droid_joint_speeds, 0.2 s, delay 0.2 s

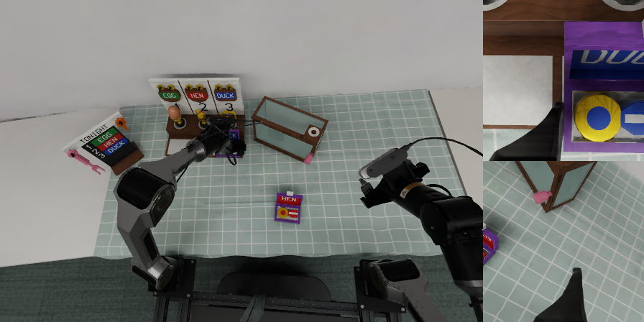R joints 11 45 -45 1 55 -25, 217 -261 248, 60 10 -79, 48 -84 26, 65. L joints -24 114 -72 16 35 -35, 398 135 38, 32 -1 -95, -6 -100 -1, 80. Camera 0 0 850, 39 10 -91, 2 -100 -9

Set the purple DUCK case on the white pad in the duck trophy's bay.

[0.00, 0.00, 0.00, 0.00, 0.00, 0.00, 0.34, 0.01, 0.02, -0.01, 0.00, 0.00, 0.02, 0.62]
